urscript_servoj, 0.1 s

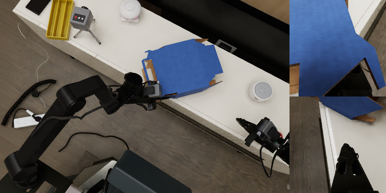R joints -6 120 -105 28 64 -70, 491 -216 116, 19 89 -41, 98 -20 1, 0. L joints -24 126 -59 -63 -28 25, 452 37 43, 51 -79 -34, -84 -54 1, 2. Camera 277 43 869, 15 9 -98, 51 -86 0
servoj([-0.1077, 2.0983, -1.8250, 0.4821, 1.1129, -1.2180]) # right
rq_move(255) # right
servoj([-0.4231, 2.2028, -1.0375, -1.0949, -0.4911, 0.4427]) # left
rq_move(249) # left

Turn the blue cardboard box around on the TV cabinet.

servoj([-0.3555, 2.1663, -1.0879, -0.9253, -0.6876, 0.5583]) # left
rq_move(255) # left
